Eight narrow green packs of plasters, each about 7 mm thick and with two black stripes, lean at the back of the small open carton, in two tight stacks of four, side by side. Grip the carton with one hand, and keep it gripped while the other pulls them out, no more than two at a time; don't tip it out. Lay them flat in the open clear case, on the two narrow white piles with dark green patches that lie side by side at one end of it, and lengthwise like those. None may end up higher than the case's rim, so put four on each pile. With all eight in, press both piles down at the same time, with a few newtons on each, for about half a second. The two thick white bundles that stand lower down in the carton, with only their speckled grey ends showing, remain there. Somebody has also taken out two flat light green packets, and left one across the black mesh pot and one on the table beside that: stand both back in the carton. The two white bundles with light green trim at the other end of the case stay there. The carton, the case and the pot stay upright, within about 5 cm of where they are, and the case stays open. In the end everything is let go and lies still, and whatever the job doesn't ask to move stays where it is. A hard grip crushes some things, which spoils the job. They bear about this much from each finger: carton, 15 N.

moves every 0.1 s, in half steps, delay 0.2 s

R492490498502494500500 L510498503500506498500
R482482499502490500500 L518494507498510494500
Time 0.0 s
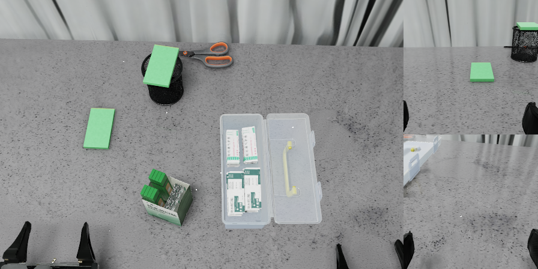C563 R576708293492525596599492510100 L428693303500501600600505500100

R464460500500478498500 L539488512497520488500
R450438501498470496500 L557480517499530482500
R460442500500476496500 L547476513503524482500
R456442506496476494460 L549470511505524480500
R451442511488474493460 L553470511503526478500
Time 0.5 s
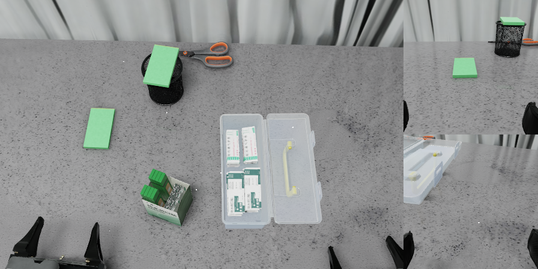C563 R569702293478526594597493525100 L436694305514505599599500486100

R453442511488474493460 L551472509503524478500
R447440517488474493460 L552474507501524478500
R443442523488472493473 L554476507499524480500
R445444525488474493489 L554480507497522482500
R441444529488474493500 L552484505497520486500
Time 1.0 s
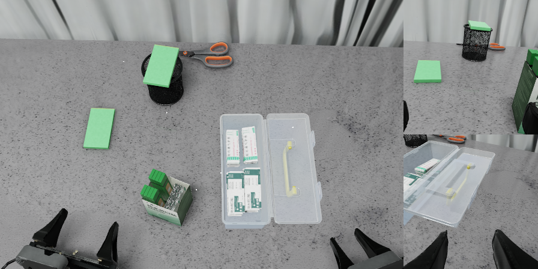C563 R559693296464537586591492541028 L446693306531505595595489470100

R436446532488472493500 L552484503497518488500
R430446534488470493500 L554486503495518490500
R428448536490472493500 L552490503496518494500
R451464525494482496500 L534482504500512494500
R473478512498490498500 L518472507506506494500
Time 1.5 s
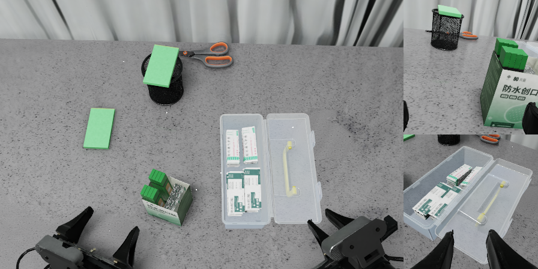C563 R546683303452548573581493558027 L456697306545511589589482458100

R490486501 L510468507508502494500
R494486498 L508468508508502496500
R496486496 L508468506508502496500
R496486498 L508468506508502496500
R496488498 L506472506506500496500
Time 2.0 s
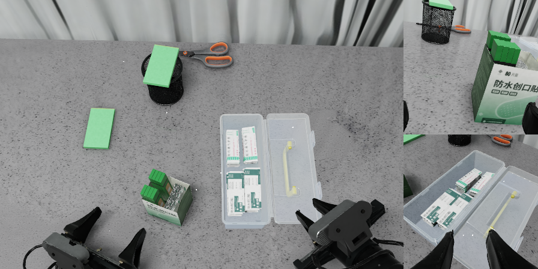C563 R544682305450550571579493561027 L457697306546511588588480456100

R498490498 L504478504
R498494498 L502488502
L502494500
hold
hold
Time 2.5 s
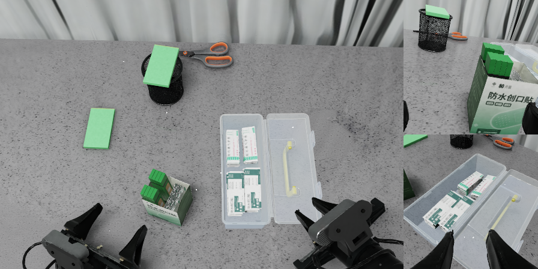C563 R543681304449549571578492562027 L458694307547509588587480455100

hold
hold
hold
R488494507498496500500 L510494499500504498500
R477488513496492498500 L520490499498506496500
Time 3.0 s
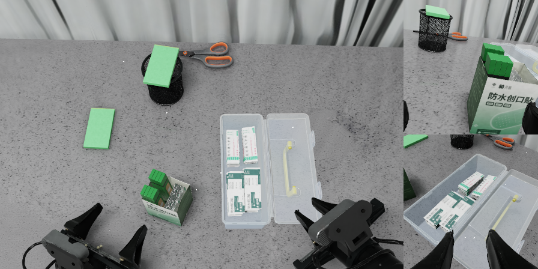C563 R543681304449549571578493562027 L458694307547509588587480455100

R455480522494484496500 L536490498496510494500
R436478530492478496500 L544492498492510492500
R437480527492478496500 L540494498492508494500
R431484528492478496500 L534502498494504500500
R425488526490476497500 L530512498496500506500
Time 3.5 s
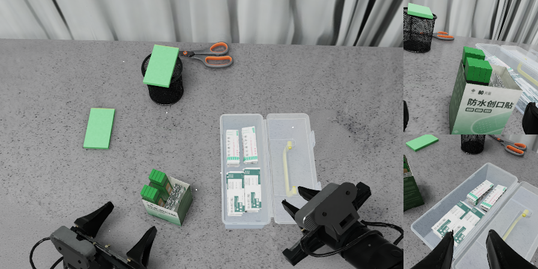C563 R534677310443553563572494569027 L465691306554508584582475449100

R423486524492476496500 L526518497497500510500
R421490522492476496500 L520524497499498516500
R417492519492474498500 L520530491501498522500
R419494516492476498500 L519532489503500524500
R418496510492474498500 L513530487506500528500
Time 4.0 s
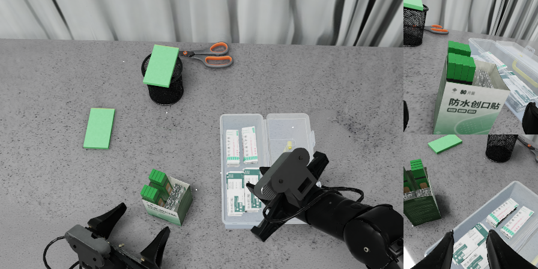C563 R518675318437559550560496580027 L471694306553513584584477451100

R418498506492474500500 L511530485508502530500
R422496502492476500500 L511528483508504530500
R446492495494482502500 L509520485507504524500
R455490490496484502500 L509514487505506518500
R463488488498486502500 L509510489505508514500
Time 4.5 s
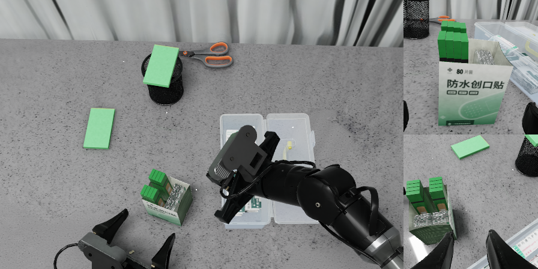C563 R503678323432563538549500587027 L471698305547519586588491454100

R463488486498486504500 L511510489505508512500
R469486484498486504500 L513508489505510510500
R475484483498488504500 L513508489505510510500
R479480481498490504500 L513508489504510508500
R483478481498490504500 L513508489504510508500
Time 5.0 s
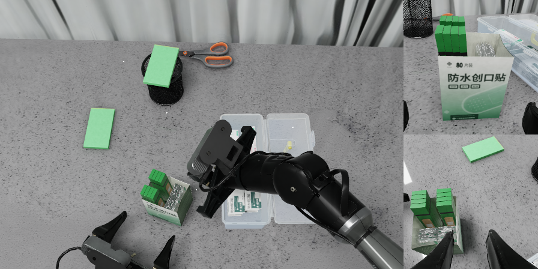C563 R494680325430565531542501591027 L471699304544520587589497455100

R485476481498490506500 L512506491502510506500
R487476481498490506500 L512506491502510506500
R485476479500490506500 L512506491502510506500
R491474478500492506500 L512506491502510504500
R497472476500492506500 L512506491502508504500
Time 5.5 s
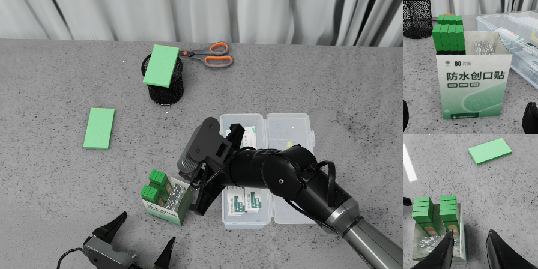C563 R491682326430565528539502592027 L471699304544520588589499455100

R501470478500494506500 L510506493500508504500
R503470478500494506500 L504506496
R503470478500496506500 L500506498
R503470478500496506500 L496502500
R503472480500496506500 L496500502
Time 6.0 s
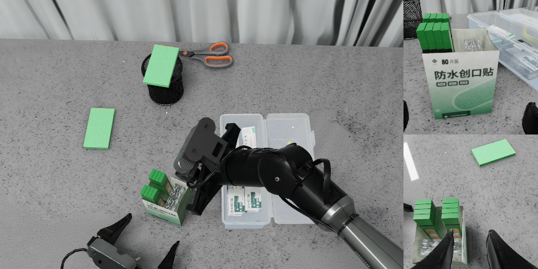C563 R490682325429565526537503593027 L474700302548521585587501451100

R503478486 L496498502
R502488492
R502498496
hold
hold
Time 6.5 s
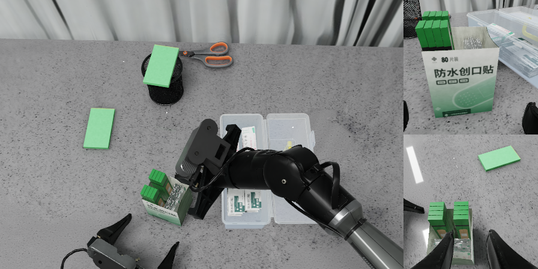C563 R490678323427563525535503594027 L473700302548521585587502451100

hold
hold
R492508502 L503504512500496500500
R482514505 L507508520502492500500
R470522510502502500500 L518516529500490498500
R463526514 L526518531500490496500
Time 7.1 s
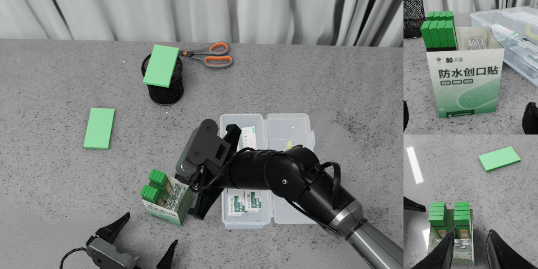C563 R489678322427563525535503594027 L472701305544521587589503454100

R463526518 L526514533500490494500
R475516515 L519504521500492492500
R479510515 L515496519501494490500
R479508515506504500500 L511492521502494492500
R479508515506502500500 L509492522502494492500
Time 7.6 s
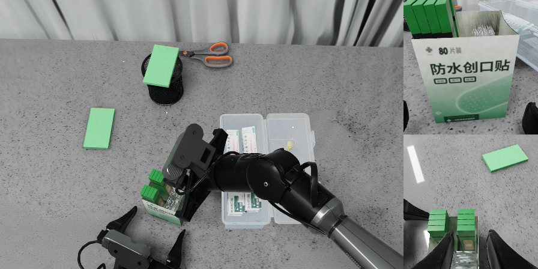C563 R484683323427564524535504594027 L476707309540523589591505458100

R481508513506502500500 L511492519502494492500
R483506513 L509494518502494492500
R487502513506504502500 L507490514502496492500
R489502511 L505488516501496490500
R488504507 L505486518501496490500
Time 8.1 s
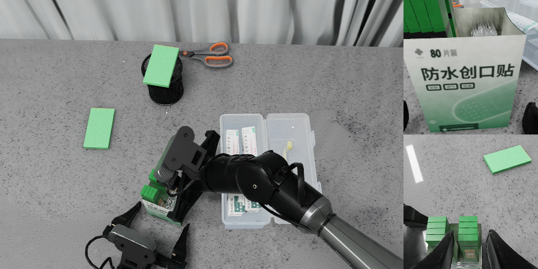C563 R480685324427564525535503594027 L477708312538524589591506460100

R492506506 L507488514501496490500
R496508506 L505488510502496492500
R498506508 L502486506502496492500
R500506508 L500484506502496492495
R500506508 L500484506502496492495
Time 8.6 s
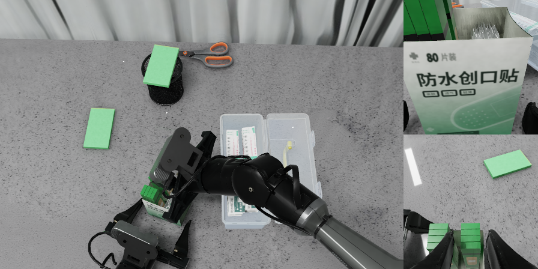C563 R479685324426562526535502594027 L478709314538523589591506460100

R500504508 L500484506502496492495
R500504506 L500486504502496492495
R500504504 L498488504502496492495
L496492502502496494495
L496494502502498496495
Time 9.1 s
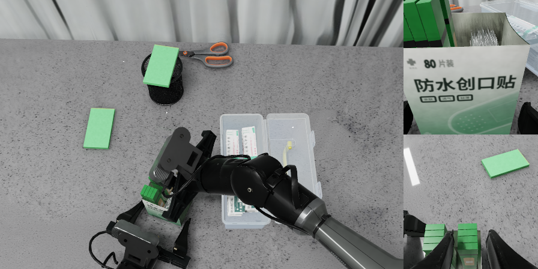C563 R479686325427563527536501593027 L478708314538522590592504460091

L498496502500498498495
L500498500500500500495
L500500500500500502495
L500502500500500502495
L500502500500500502495
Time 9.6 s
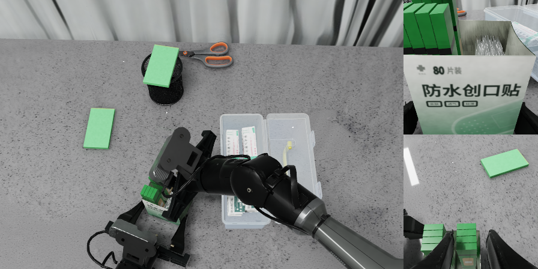C563 R479686325427563528536501593027 L478706315537521591592502462081

L500502500500500502495
hold
hold
hold
hold
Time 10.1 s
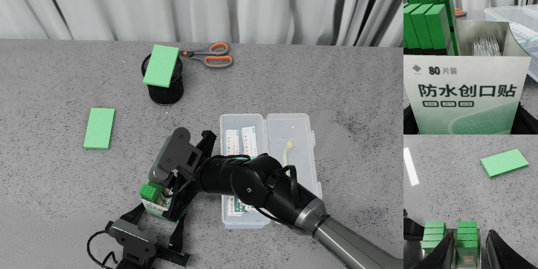C563 R479686325427563528536501593027 L478706315537521591592502462076

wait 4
R498500498
R496500496
R496500498
R498500498
R500506500
R500510500
R500518500
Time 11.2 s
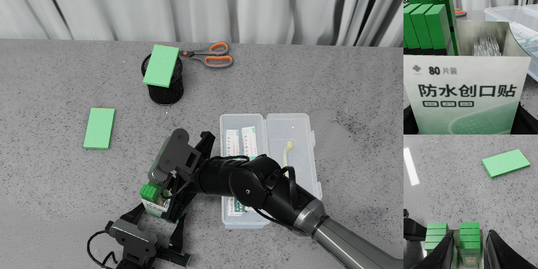C563 R478686324427563528536501593027 L478706315537521591592502462076

R498522500
R498522500
R498518500
R498510498
hold
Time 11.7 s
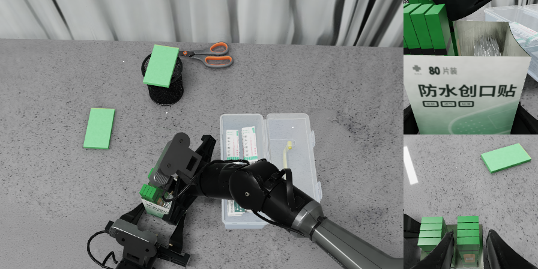C563 R479690324428563528536501593027 L478706315537521591592502462076

hold
hold
R498498498498500500495
R498498498498500500495
R498500500498500500495
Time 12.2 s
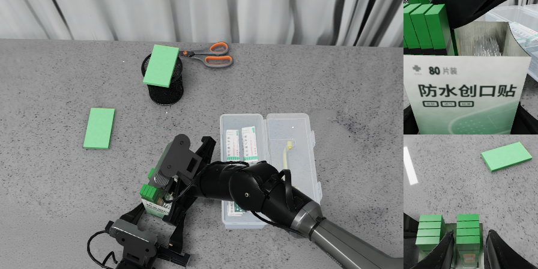C563 R479691324427563528536501593026 L478706315537521591592502462076

R500498500500500500495
R500498500500500500495
R500498500500500500495
R500496500500500500495
R500498500500500500495
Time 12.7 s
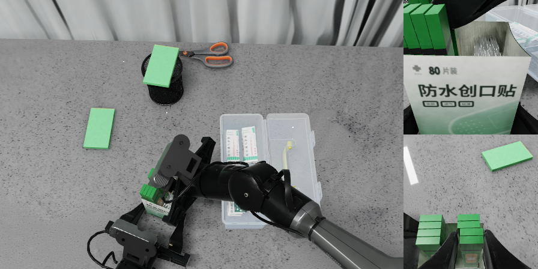C563 R479691324427563528536501593020 L478706315537521591592502462076

R500496498500500500508
R502498498
R504498498502498504500
R508498496502498506500
R512498493505498510500
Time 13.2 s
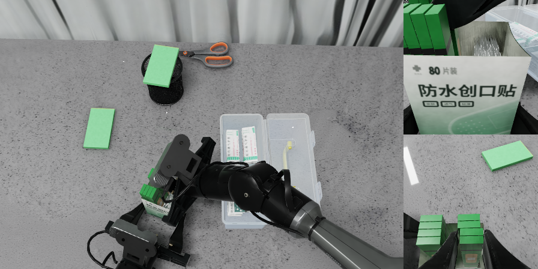C563 R478691324427563528537501593020 L478706315537521591592502462076

R514498495507502512500
R518500499507502514500
R518500501507502512500
R516500503505502510500
R514500503504502508500
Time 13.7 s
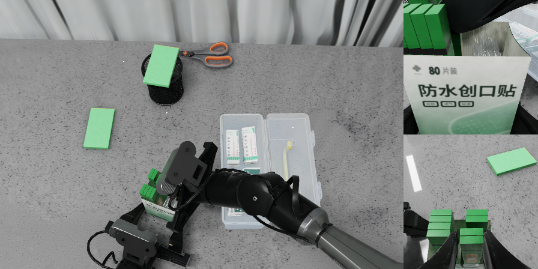C563 R479691322422556528534501594020 L478706315537521591592502462076

R512500503502502504500
R510500503
R508500502
R508500500
R508500500
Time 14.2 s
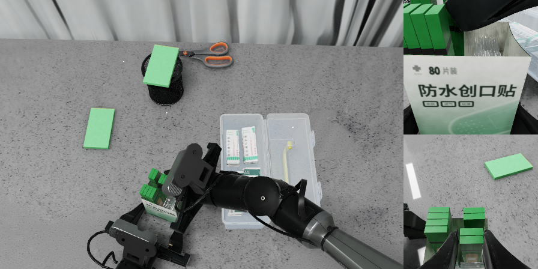C563 R480691322421553530535500594020 L478706315537521591592502462076

R506500500
R504502500
R502502498
hold
hold
hold
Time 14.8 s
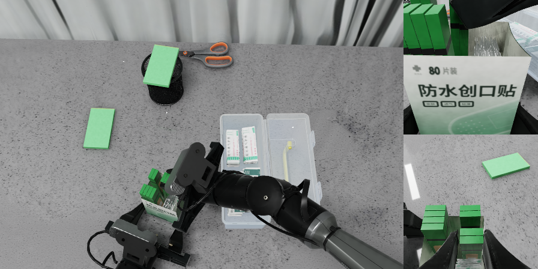C563 R481691323421553530536500593020 L478706315537521591592502462076

hold
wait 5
R500500500500500500514
R500502500500500500507
hold
hold
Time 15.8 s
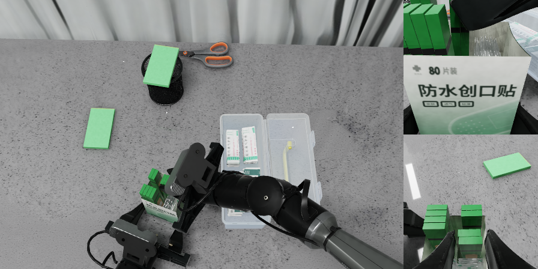C563 R481691322421553530535500594029 L478706315537521591592502462076

hold
hold
hold
R498500500
R496500502
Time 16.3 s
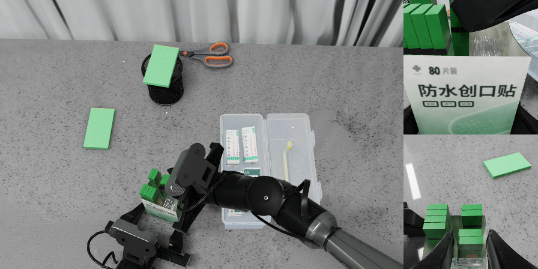C563 R481691322421553530535501594027 L478706315537521591592502462076

R492500502
R486500505
R484500505
R484500505
R488500505
R490498503
R492498502502500500495
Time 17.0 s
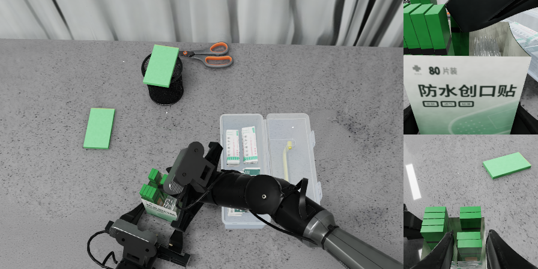C563 R480691323421553530536501593027 L478706315537521591592502462076

R492498502502500500495
R490496503502500500494
R492498502502500500494
R496498502502502500494
R498500502500502500494
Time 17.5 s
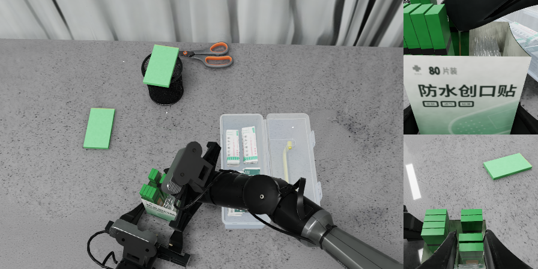C563 R479691323421553530536501593020 L478706315537521591592502462076

R500500502500500500495
R500500502500500500495
R500490500500500500507
R500480498
R500452498
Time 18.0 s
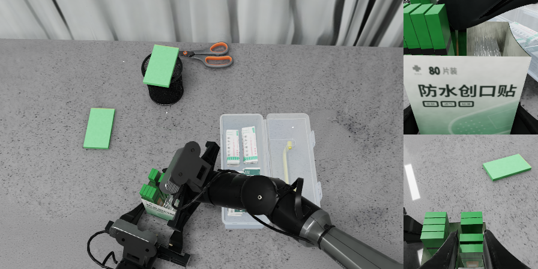C563 R479691323421553530536501593020 L478706315537521591592502462076

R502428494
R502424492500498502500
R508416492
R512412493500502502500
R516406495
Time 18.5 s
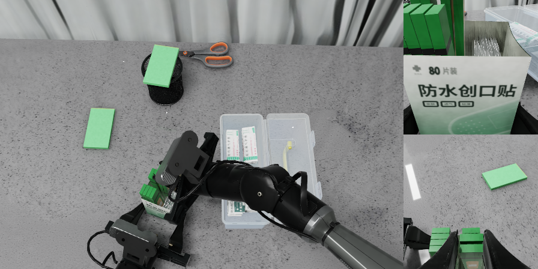C563 R478681323421554529535501594020 L478706315537521591592502462076

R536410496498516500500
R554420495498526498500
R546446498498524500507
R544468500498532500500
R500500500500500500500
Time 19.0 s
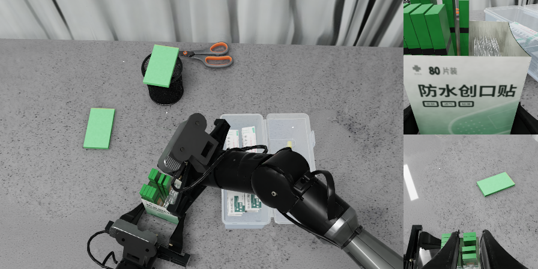C563 R485665322426557535544502590016 L478706315537521591592502462076

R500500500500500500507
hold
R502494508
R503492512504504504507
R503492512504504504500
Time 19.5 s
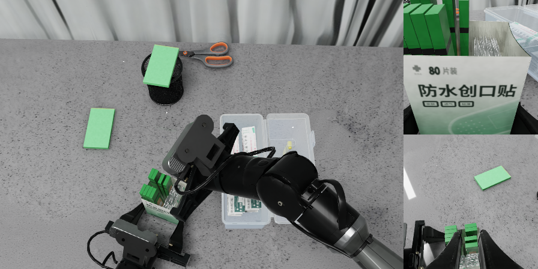C563 R486665320427559535545503589013 L478706315537521591592502462076

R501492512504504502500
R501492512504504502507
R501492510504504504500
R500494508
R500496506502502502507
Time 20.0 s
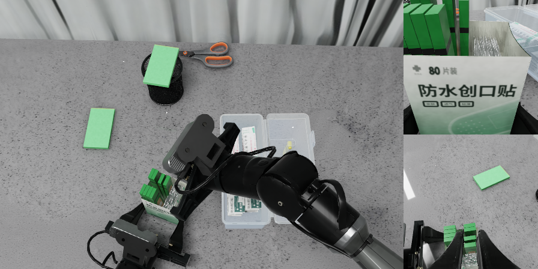C563 R486665320427558536546503589009 L478706315537521591592502462076

hold
hold
R502502502500500500507
hold
hold
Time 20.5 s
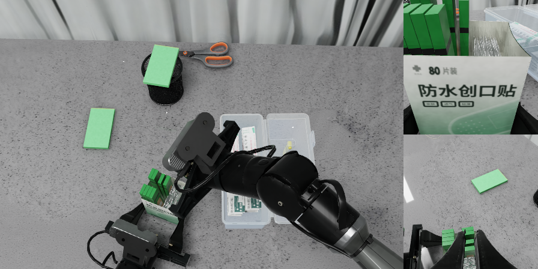C563 R486664321427557537547503588006 L478706315537521591592502462076

R500502500500498500507
hold
hold
R498500498500500500507
hold
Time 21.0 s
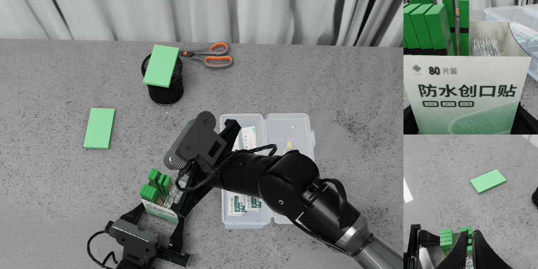C563 R486664321427557537546502589002 L478706315537521591592502462076

hold
R500500498500500500507
hold
R494512500500498500514
R486524505502494502513
R477548511504490504521
